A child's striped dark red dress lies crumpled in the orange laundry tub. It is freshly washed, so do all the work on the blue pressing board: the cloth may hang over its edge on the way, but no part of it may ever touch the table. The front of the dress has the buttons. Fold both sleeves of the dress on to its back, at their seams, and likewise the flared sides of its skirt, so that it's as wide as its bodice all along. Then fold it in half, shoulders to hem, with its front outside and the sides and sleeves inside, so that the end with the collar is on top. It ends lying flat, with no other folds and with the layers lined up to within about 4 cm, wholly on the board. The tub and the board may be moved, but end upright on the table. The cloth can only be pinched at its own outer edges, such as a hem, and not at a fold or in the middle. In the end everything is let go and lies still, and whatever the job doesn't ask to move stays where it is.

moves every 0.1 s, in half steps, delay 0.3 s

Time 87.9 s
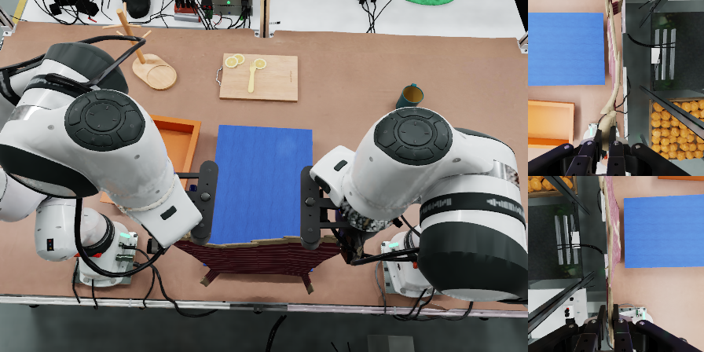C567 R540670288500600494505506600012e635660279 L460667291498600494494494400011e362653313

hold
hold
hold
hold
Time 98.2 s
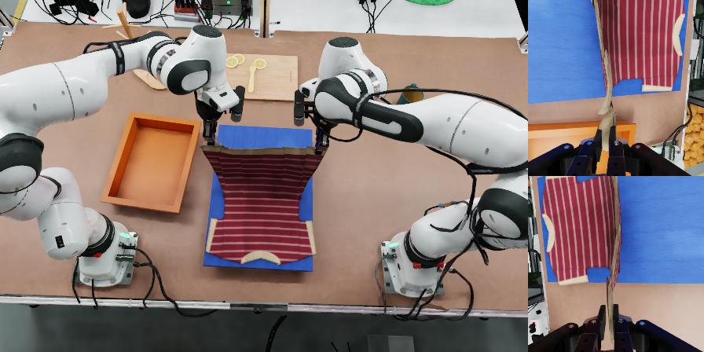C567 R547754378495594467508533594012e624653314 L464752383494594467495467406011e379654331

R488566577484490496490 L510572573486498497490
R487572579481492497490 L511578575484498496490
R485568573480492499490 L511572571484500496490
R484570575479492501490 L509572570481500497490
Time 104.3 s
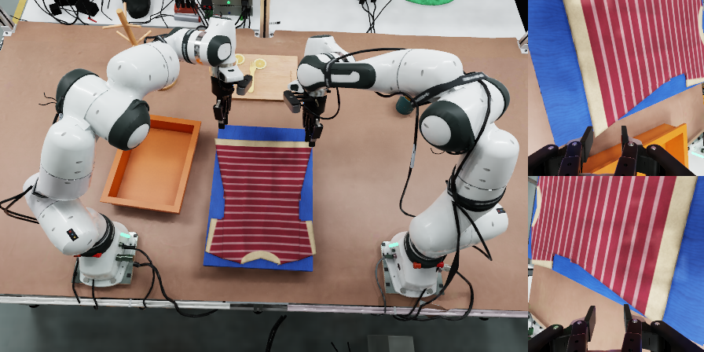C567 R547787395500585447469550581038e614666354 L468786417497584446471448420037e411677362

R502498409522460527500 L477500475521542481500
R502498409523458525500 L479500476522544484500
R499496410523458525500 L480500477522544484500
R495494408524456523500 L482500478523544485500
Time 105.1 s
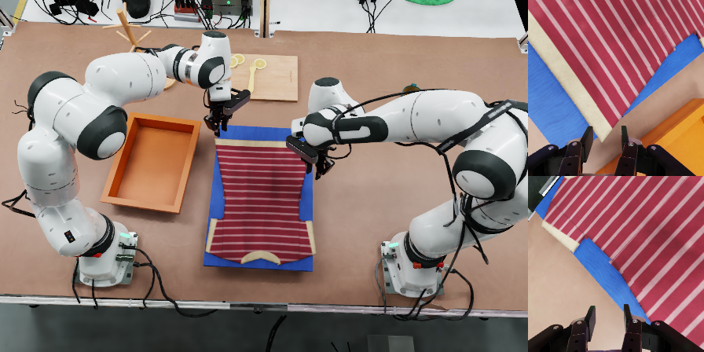C567 R548789369500593463428526565038e618655325 L466788412498593464438471427037e404667351

R491488412525452517500 L486498479523546489500
R489488411525452517500 L486496479522546491500
R485488410525452517500 L488496480522546491500
R485488410523452516500 L487496482524546492500
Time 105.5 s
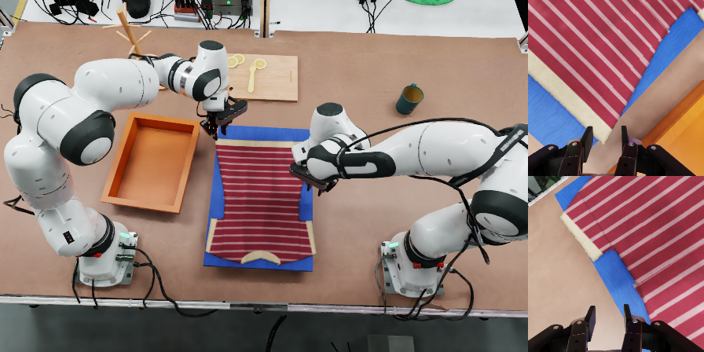C567 R549791353502597475412513545038e622654308 L465790409499597475422483439037e399663346

R486488408524450514500 L488496483523548494500
R485484436516464513500 L489492486518536496500
R483484440514466512500 L491490487517534497500
R481484445512470511500 L493490492517532497500
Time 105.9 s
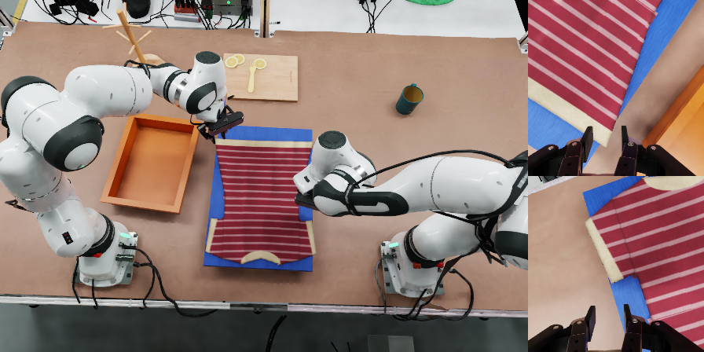C567 R549791341502599484403506525038e627655297 L464791406499599484413491452037e396660343

R477486443512470511500 L495492493517532497500
R477486452509478509500 L496490494513526500500
R478486455507480508500 L496490495512524499500
R478484460504482509500 L499488497511522501500
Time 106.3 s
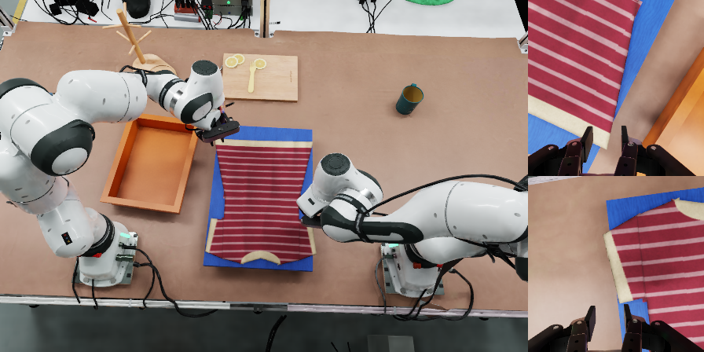C567 R550792334503600492401504510038e633656290 L463791404500600490407496462037e393659340

R477484461504482509500 L498490499511522501500
R476484463504484509500 L498490499511522501500
R478486464504484509500 L500490500511520501500
R477486466504486509500 L500488500509520500500
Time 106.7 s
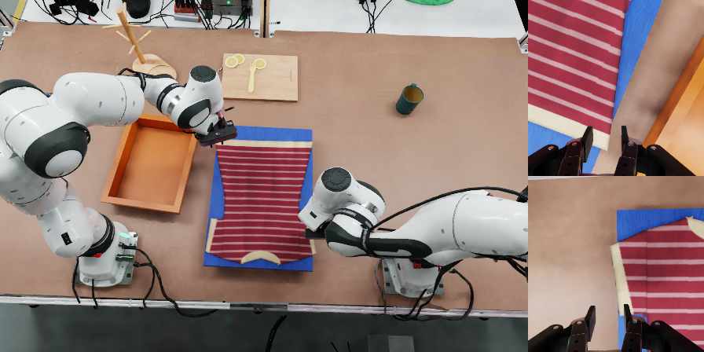C567 R550792329503600496400503501038e636657287 L463792403500600494405498468037e392658339

R477484466503486508500 L500488500509518500500
R477484466503486508500 L500488500509518500500
R477484470501490507500e518510478 L500488500509516500500
R479484476501492507500e517510480 L500486500506514501500
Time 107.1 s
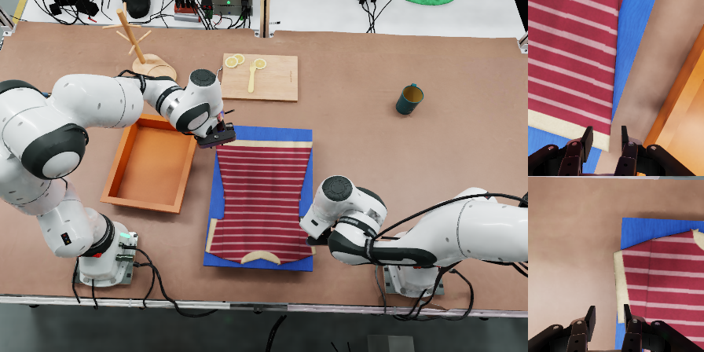C567 R550792326503600499400503495038e638658286 L463792403500600496404499473037e391657338

R478484482501494507500 L501486503506512501500
R480482487499496506500 L503486504506512501500
R480482487498496508500 L502486505506510501500
R478484486498498508500 L501488503504508500500
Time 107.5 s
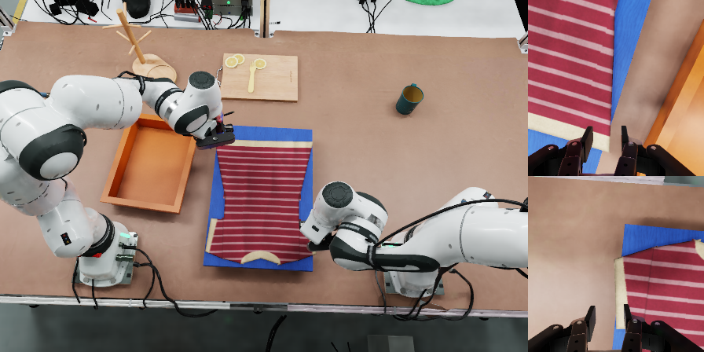C567 R550792324503600500400503492038e639658284 L462792402500600497403499475037e390657338

R481484488499498506500 L499492502
R485488490 L496496503
R488492492 L495500504
R493496492 L496502503
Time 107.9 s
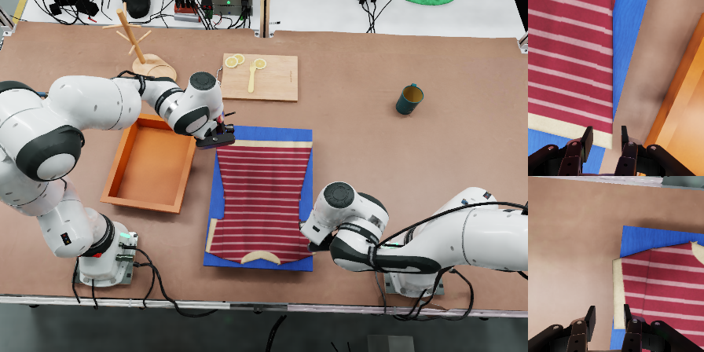C567 R549791324501600500400501491038e640659283 L463790402500600500402500479037e390657337

R496498494
R498500495
R500502496
R502502496
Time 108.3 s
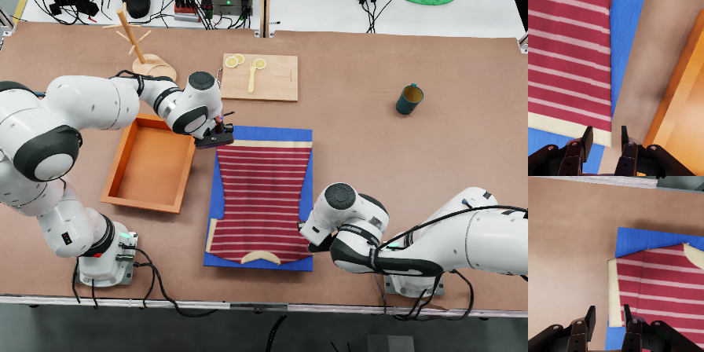C567 R547790323499600500400499490038e641659282 L462790403500600500402500480037e389657337

R502502496
hold
hold
hold
hold
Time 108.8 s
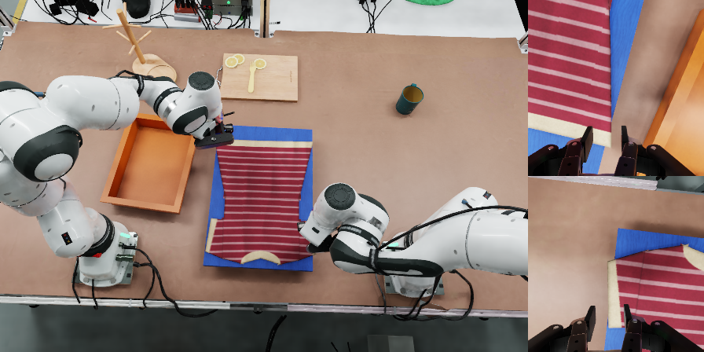C567 R547790323499600500400499490038e641659282 L462790403500600500402500480037e389657337

R498516499 L501514512
R496530498498504499500 L497528523
R496544498 L497542532
R496556500498506499500 L495554536499498502500
R496562503498508499500 L500560531
R497562505498508499500 L502558526
R497556505498506499500 L508550520
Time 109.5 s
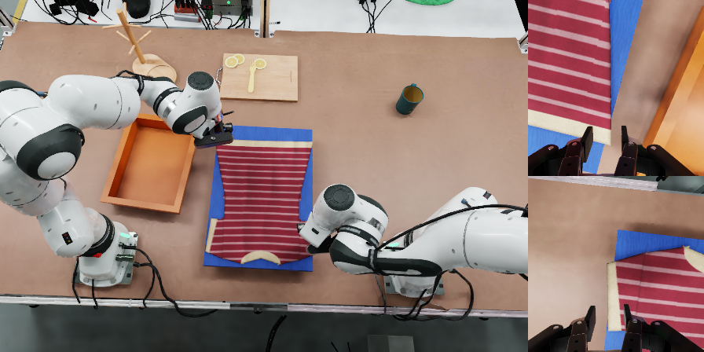C567 R547793322499600500400499491038e638658285 L461794406500600501402500479037e391658339

R497550505 L511542514
R500542504 L513532514
R500536504 L514526512
R501530507 L515522510
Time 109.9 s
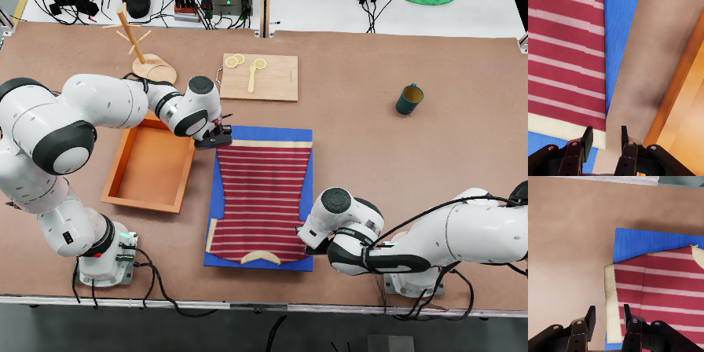C567 R547799322499600498400499493038e632656289 L460801407499600501402499479037e395659342

R503528508 L513522509
R502524510 L513518509
R502520510 L513514509
R502516510505500498463 L514512507496498498462
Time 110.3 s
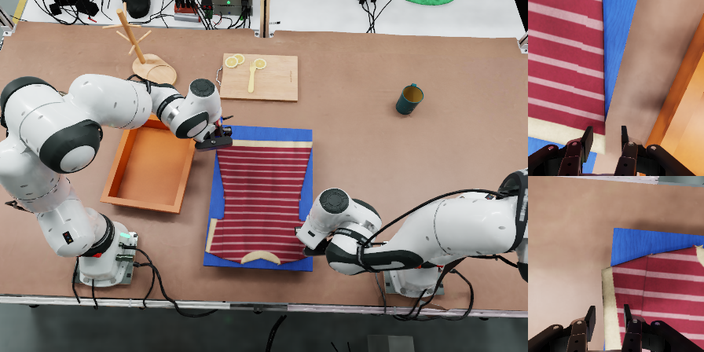C567 R546802321499600497400499493038e629656292 L460803407498600501402499480037e396660343

R504514511505500498463 L514510507495498497462
R502514510505500498465 L514510507495498497464
R503512508503502499482 L512510506495498497479
R503510504503502499489 L510510507496498498488
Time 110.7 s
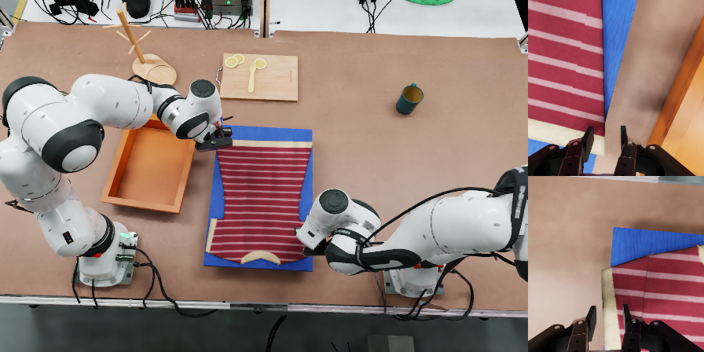C567 R547803322500600498400499493015e627656293 L460803408499600501402499480016e397661343

R502506501500500500489 L506510505497498501488
R505506498500500500489 L502510501497498501488
R505506496 L497508496
R505506496 L495508493
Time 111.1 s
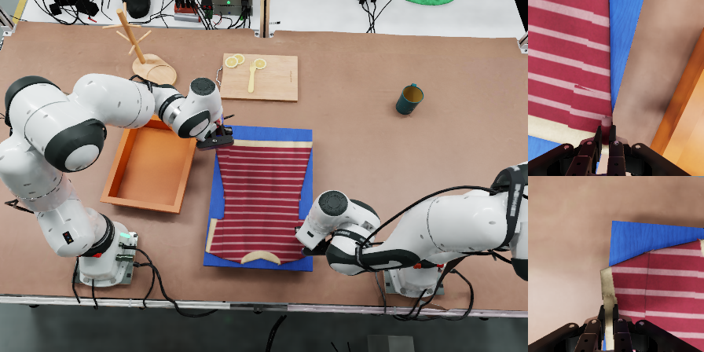C567 R546804323499600500400499494012e626655294 L462803409500600500402500479012e398661344

R505506496 L493508492
R505506496 L491508491
R505506496 L491508491
R505506496 L491508491
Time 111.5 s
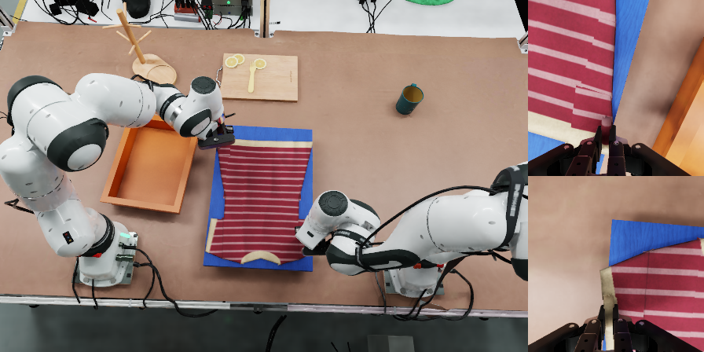C567 R546804323499600500400499494012e626655293 L463803409501600500402501478012e398661344

R498468495 L499470493498504504490
R493430496498502499490 L506432492498506504490
R472400497498506499490 L528402494499512502490
R448372501502508501490 L549376496503518499490
R425362502504508505490 L566364498505524498490
R419362501507510504490 L573364497505528498490
R443398502505508503490 L552398499506520501490
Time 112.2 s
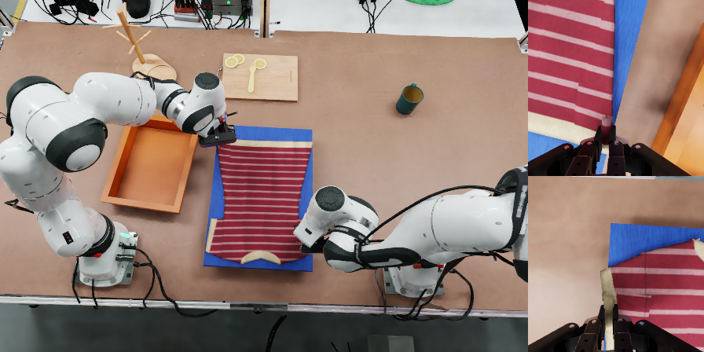C567 R544797323502600497400502497012e629656291 L466797409499600497402498482012e397661343

R469432504 L525432504506512501490
R490460506 L503460508508506502490
R502472505 L491472509508504502490
R504474502 L489476508508504502490
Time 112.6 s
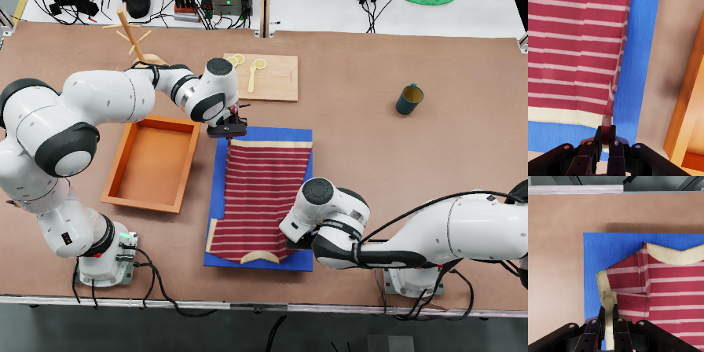C567 R533784323500600498400500501012e631657288 L476784407500600496400500492011e396660340

R502474501 L489476508508502502490
R501476503 L490476506506502501490
R502484501 L492476503
R501492498 L493482501
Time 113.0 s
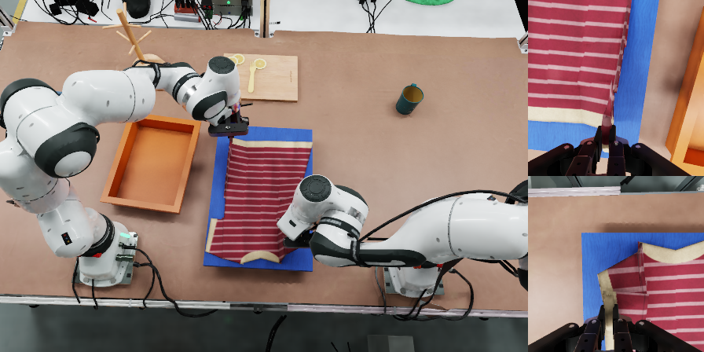C567 R534782323501600498400501502012e632657287 L476783408500600497400499494011e396659340

L492492498
R501504494 L493500496
R501506494 L495506497
R500506496 L496506498
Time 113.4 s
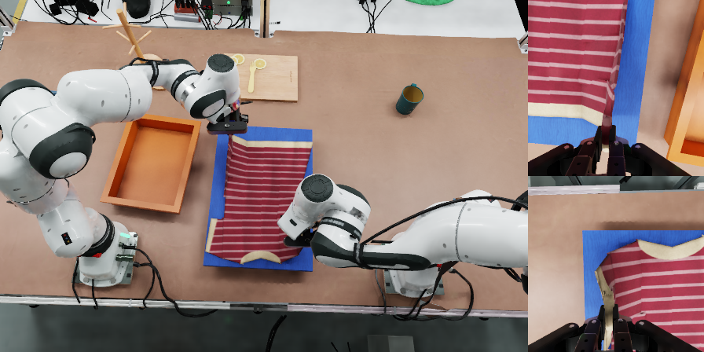C567 R534779324500600501400500502012e634658284 L476779409500600500400500495012e394659339

R500506496 L500504500
R502506496
R500506496
R499506497
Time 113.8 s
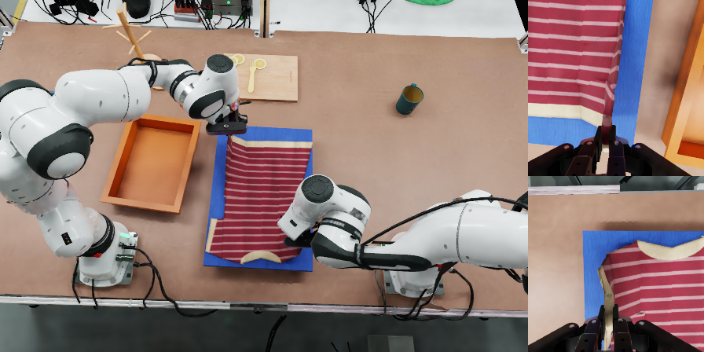C567 R534779324500600501400500502012e634658284 L475780408499600499400499494012e394658339

R497504496
R496504498
R495504497
R495502497
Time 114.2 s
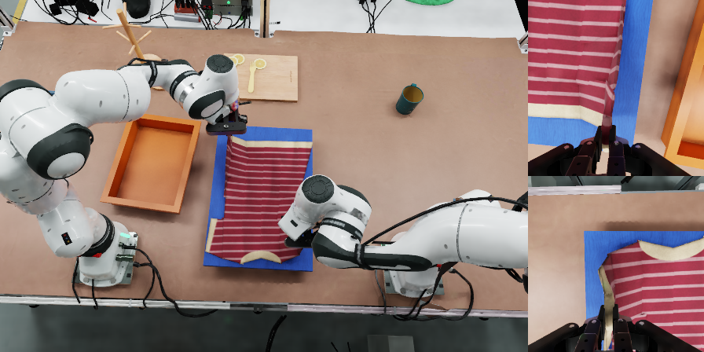C567 R534780323500600500400500502012e634658284 L475780408499600499400499494012e394658339

R495502497
R495502497
R496502498
R496502498
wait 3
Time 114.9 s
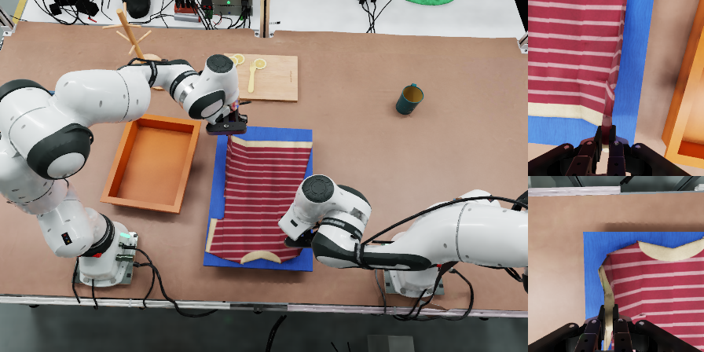C567 R534780323500600500400500502012e634658285 L475780408500600499400500494012e394658339

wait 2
R477494502500502487490 L522498500500508513490
R453490503500506473490 L545494500500514527490
R432496506499510462490 L568498499498520539490
R417504505496514455490 L590508499497524546490
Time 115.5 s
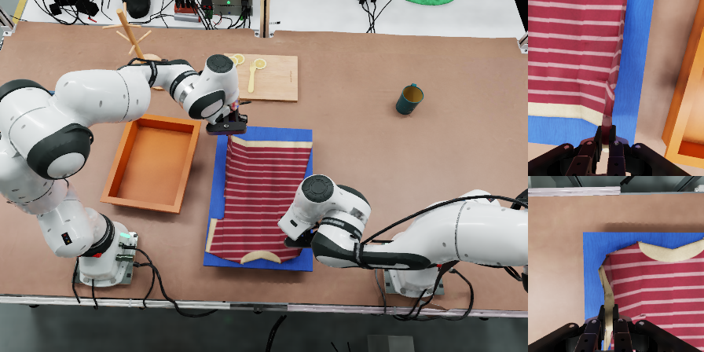C567 R533780323502600500400502501012e629657288 L475780408497600500400497496012e396660340

R426506505492514467490 L577518503496518534490
R428518499487516473490 L570542509494518533490
R447516502487514482490 L542538510494512524490
R453532501492514476490 L537544510494516529490
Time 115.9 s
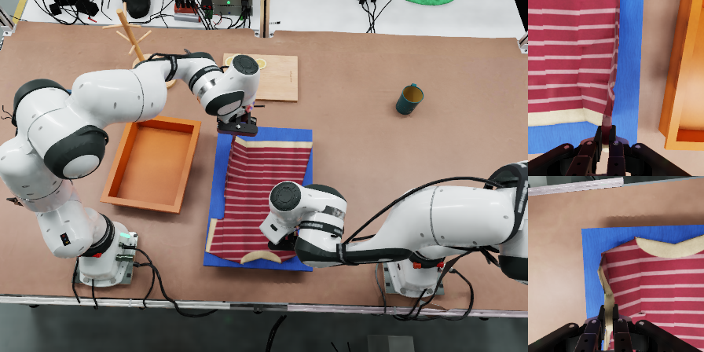C567 R527780324520598505402519505011e619656302 L483778407482598501402482506012e404663342

R474552498497514479490 L519556507494518524490
R495568497504512479490 L504572502492522521490
R506568496505510485490 L494576499492522516490
R507540504507506490490 L492554498492516512490
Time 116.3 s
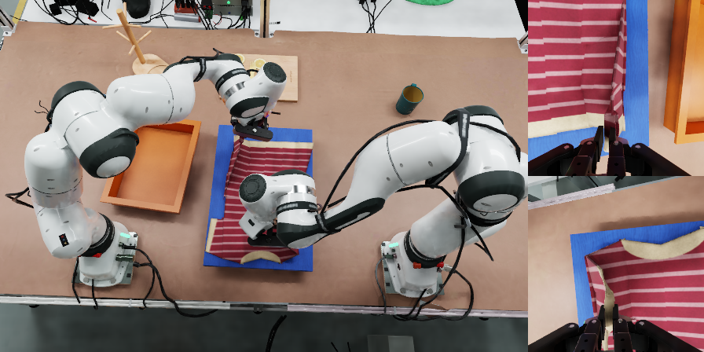C567 R521787324531595496405531510011e604661332 L488786408469595501406469512012e415672347

R499510511511504496490 L500526500495512506490
R489492517513502502526 L508508502496508503526
R493492519513502502526 L505508498496506503526
R493492519513502502526 L505508498496506503526
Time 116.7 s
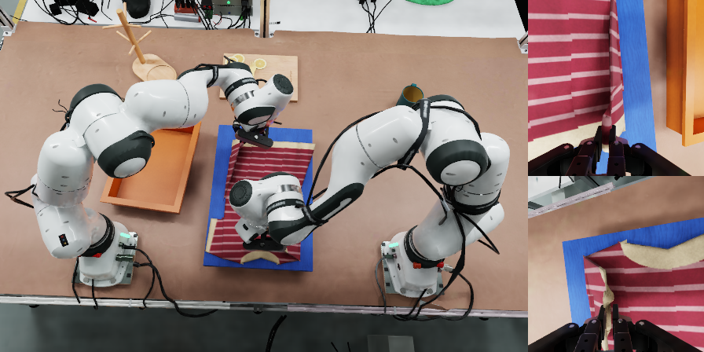C567 R523795322536593493408537511011e598666341 L487793408465593501408465518011e419676348

R493492519513502502514 L505508498496506503516
R494492512508500502500 L505506498496504503500
R496492507 L505502498
R498492504 L502500496
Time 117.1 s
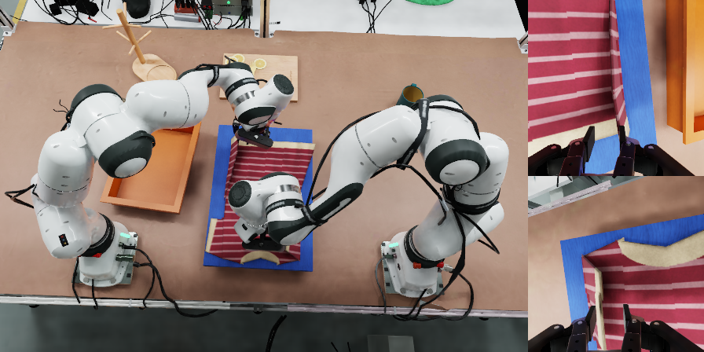C567 R522795323536593496408536513037e598666341 L487794408464593501409465520037e420676349

R501492503 L500498496
R502494501 L500496496
R504496502 L499496497
R504498502 L499498497
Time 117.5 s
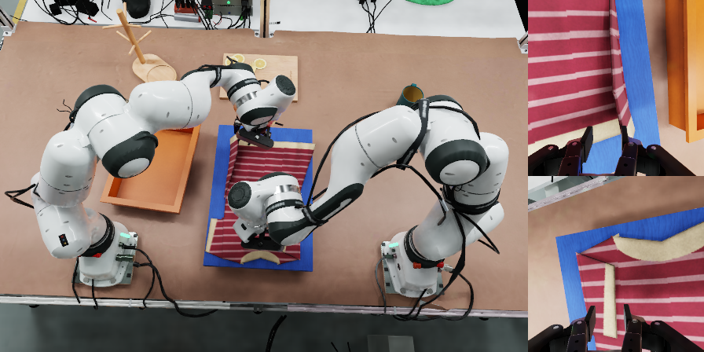C567 R521794324535594497407535514037e598666341 L487795408463593501409464521037e421677349

R504498502
R520478517502502505500 L482478482499500493500
R536456530503502513500 L464456468498500486500
R560460549503502521500 L443458449498498477500
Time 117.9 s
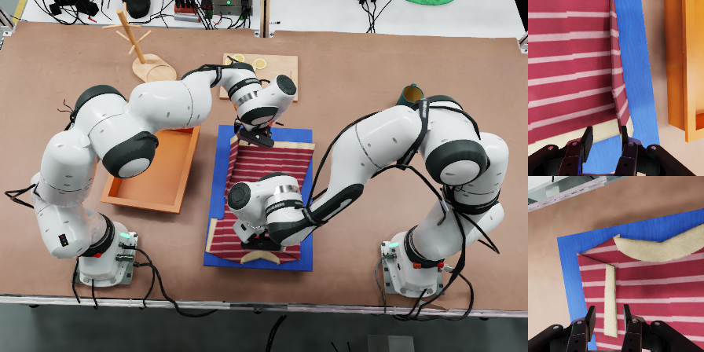C567 R521794323535594497407535514037e600665340 L487794408463593501409464521037e420676349

R580472563504502527500 L424466432499498470500
R598492581512502529500 L410478421498496465500
R600506603521502529500 L407490410498496465500
R591506616528502528500 L409494402497496467500
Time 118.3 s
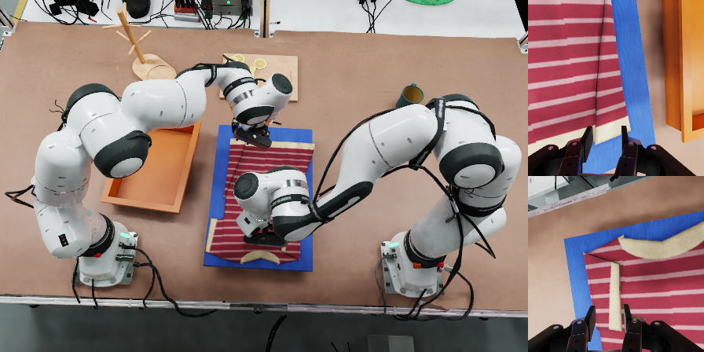C567 R524788324528595490405529513037e606661331 L485790406468595502407469521037e415671346

R572496611527502527500 L418496405498496470500
R550488604519504525500 L433494398498496474500
R533488598509504522500 L446494394498496477500
R523492592503504520500 L458494393498496481500
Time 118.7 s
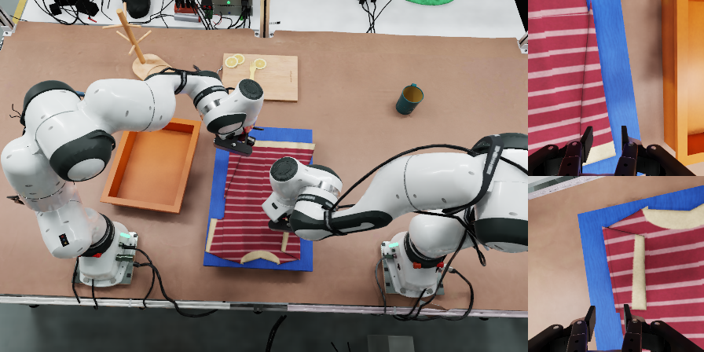C567 R538790337518598495403519516037e616655305 L474790395481598501404481521037e401661339

R516496591500504518500 L466494391499494484500
R511498593499504515500 L472494387500492487500
R507500596500504513500 L477496387500490487500
R506502599499502511500 L478496385500490487500
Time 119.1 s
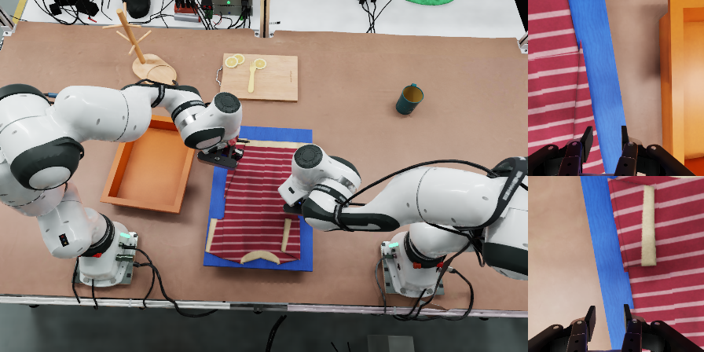C567 R544789353511599500402511519037e619656297 L467790381488599500403488522037e389656332

R505506601497502510500 L477496387500490487500
R500508601497502510500 L476494389500490487500
R495508603495502511500 L476494389500490487500
R492506604495502511500 L475492391502490487500
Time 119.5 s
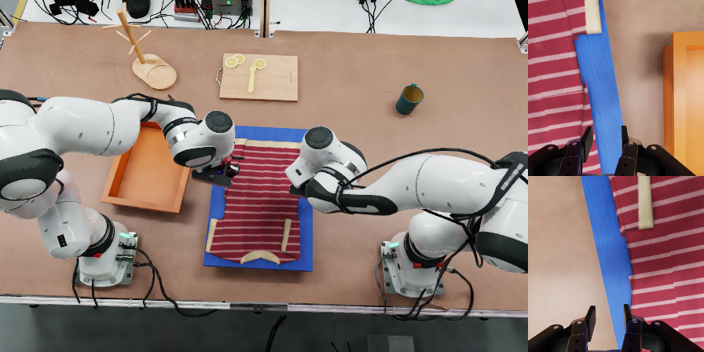C567 R547789365508600502403508522037e618655301 L466790367490599500403490521037e383654327

R490506603495502511500 L474494392502490487500
R490508603495500511500 L476494393500490487500
R490508603495500511500 L475494395500490487500e431498449
R491510597495502511500 L476494402499490488500e434500453
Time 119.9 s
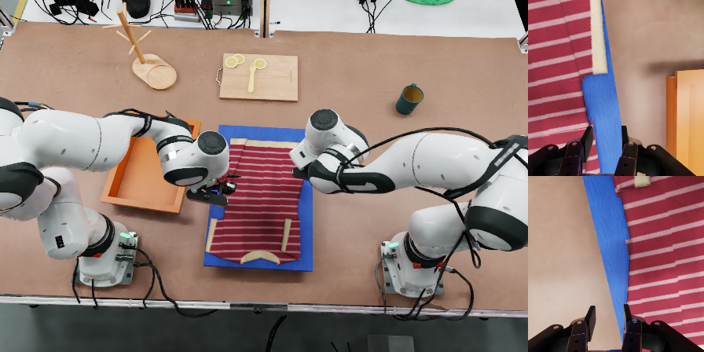C567 R549789381506600502403506524037e617655312 L464790350492600500402492520037e377653322

R489510575495500511500 L477494430501490489500
R489510566495500511500 L477494448503490490500
R489508557495500509500 L481496459503488490500
R491506554498500508500 L482496460501490489500
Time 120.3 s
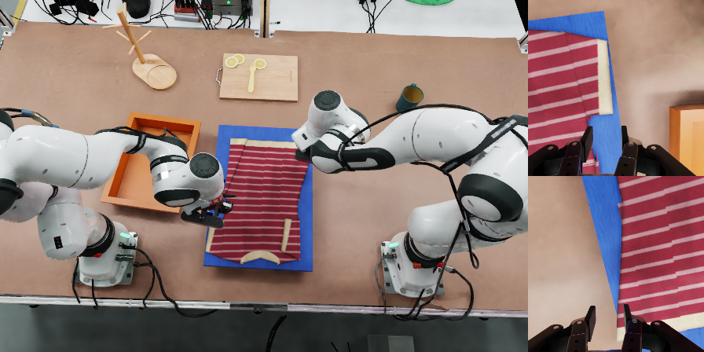C567 R550789393504600501403504526037e617655322 L462790335494600499402494519037e372653318

R492506550498500508500 L482498460501490489500
R493506544499500506500 L484496465501490489500
R493506539499500506500 L483496471502490492500
R493508537499500506500 L486496475502492492500
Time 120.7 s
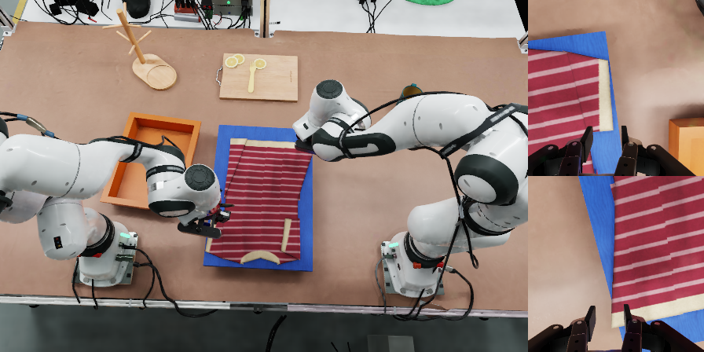C567 R550789400503600500404503527037e618655328 L461790330495600499402495518037e370653315

R493508535499500506500 L485496477500492491500
R494508533499500506500 L485496477500492491500
R494508533497500505500 L487496478500490491500
R494508529 L488496485502490492500
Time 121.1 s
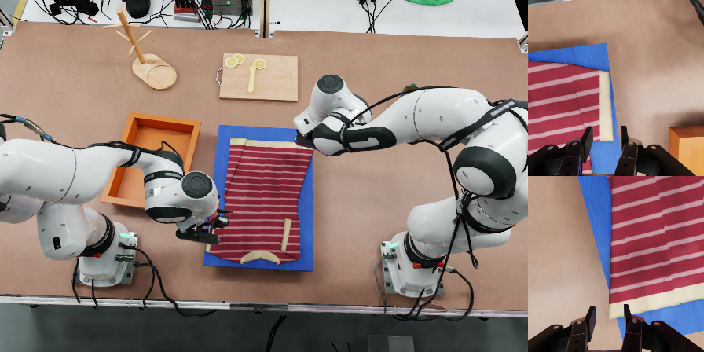C567 R550789403502600500404502527037e619656331 L461790326495600499402495518037e369653315

R493508523 L488494489502492492500
R494508517 L488496494500492491500
R495508513 L488496496500492491500
R495506513 L488496496500492491500
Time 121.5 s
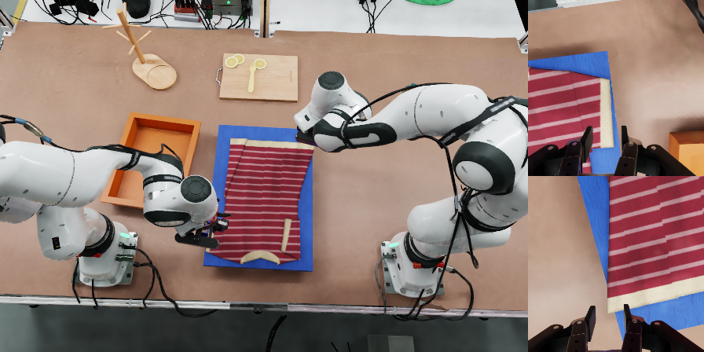C567 R550789405501600500404501527037e619656333 L461790324495600499402496517037e368653314

R495506513 L488496496502492492500
R496506512 L489494499502494492500
R495506509 L491494500501496494500
R495504504 L496496500
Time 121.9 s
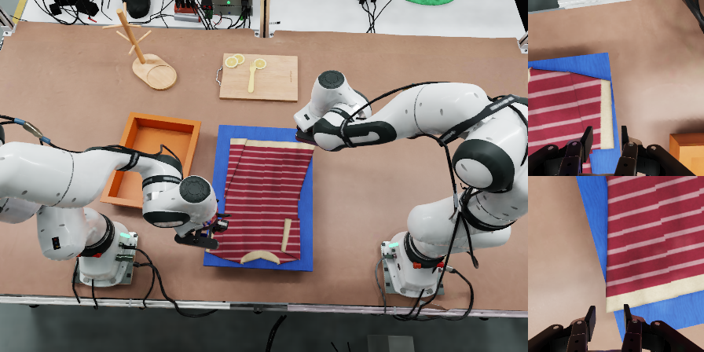C567 R550789406501600500404501527037e619657334 L460790324497600499401497516037e367653314

R496502503
hold
L504502497
L504504497
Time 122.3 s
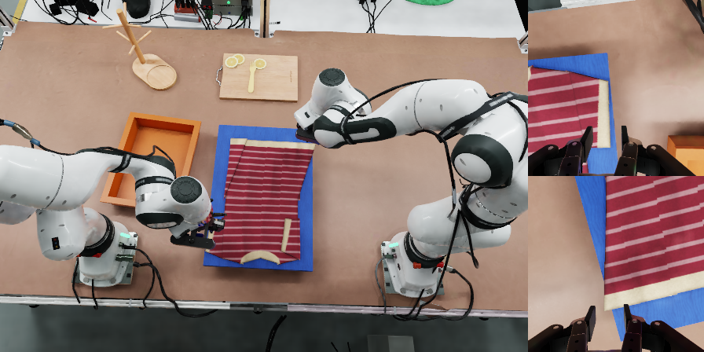C567 R550791407500600498404500527037e619657336 L459789324500600500401500514037e363653313

L504504497
R502498496 L505504498
R502498496 L505504498
R502498496 L505504498
R502498496 L505504498
R504498497 L505504498
R503498499 L505502498
R503498499 L505502498
R503498499 L504500500
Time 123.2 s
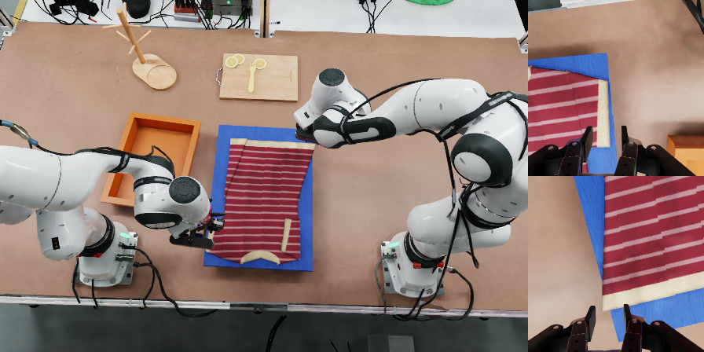C567 R549790407499600499404500526037e619657337 L459790324500600500401500514037e363653313

R503498499
R504498500
R504498500
R504498500
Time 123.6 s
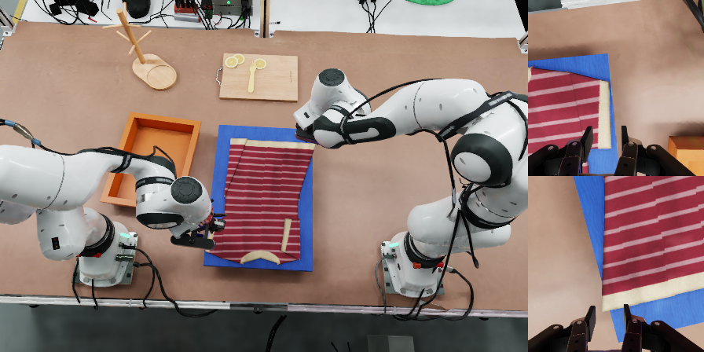C567 R549790407500600499404500526037e619657336 L459790324500600499401500514037e364653313

R504498500
R510524494503504499500 L502526501502496501500
R515550488503510499500 L504552500
R514564487500510500500 L504566500502494501500
R507568486497510501500 L501572503
R496560491496506503500 L496560507
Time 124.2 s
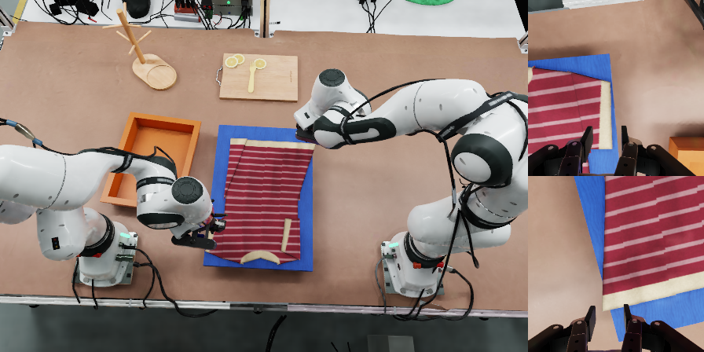C567 R551793407500600501404500528037e619657337 L460792323500600499401501512037e368653314

R487552495495504504500 L495548511
R483544498494504504500 L495532513
R483538498494504504500 L495520513
R483534498494504504500 L495514513504504500500
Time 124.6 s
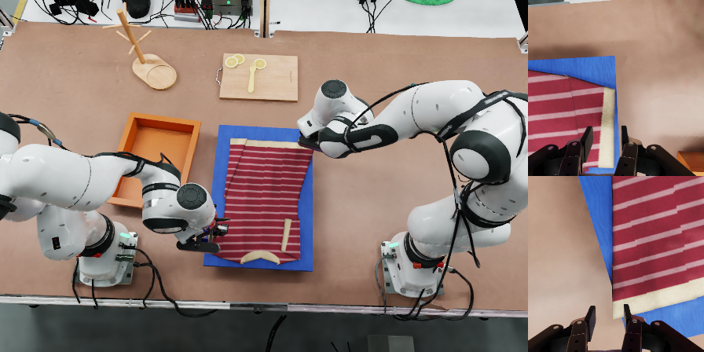C567 R554799405501600502405500530037e619658339 L461801322499600498400500509037e376653316

R480530499495502504500 L495514513504504500500
R482526500 L495510513504504500500
R483522498495502502500 L495508515506504501500
R483520498495504502463 L495506515506504501462
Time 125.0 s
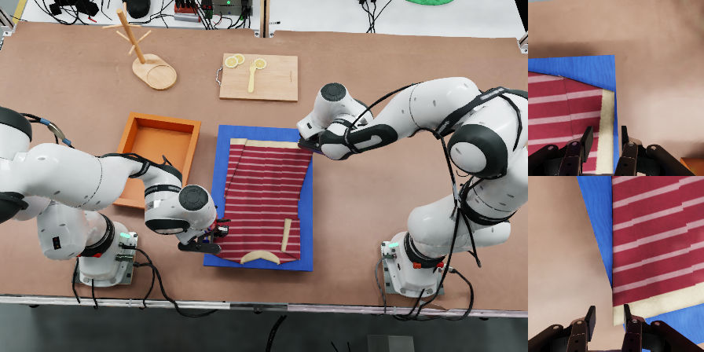C567 R554801405501600502405500530037e619659342 L461803322499600497400500509037e379653317

R483518498495504502463 L495506515506504501462
R485518499495504502465 L495506515504504500464
R484516501495502502482 L489508517505504503478
R487512503496502503489 L488508519505504503488
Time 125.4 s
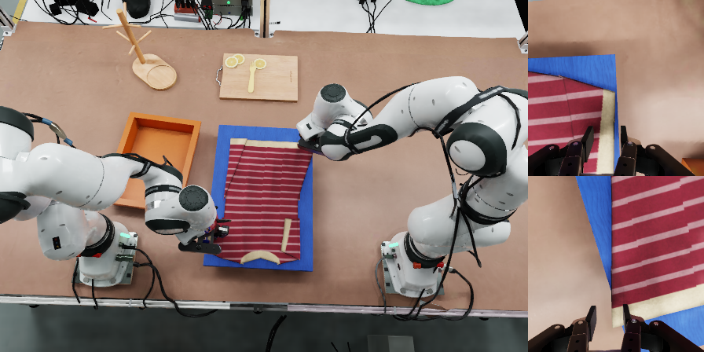C567 R553802405501600502405500530018e619659343 L462803322500600498400500510021e380653317

R491508504496500503489 L489508517505504503488
R496506498497500501489 L489508512504502502488
R503506495 L490508506
R505506491 L490508502
